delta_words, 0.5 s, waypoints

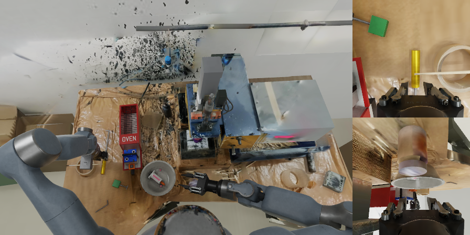R 31 1072 253, -89 38 27, -29 -1 -96, 42. L -364 1162 376, -1 100 10, -100 -1 1, 32. Camera 1187, 0 88 47, 100 -1 0

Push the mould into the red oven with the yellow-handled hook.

R right 0 tipaway 0 open 1 L down 10 away 2 tipaway 0 open 1
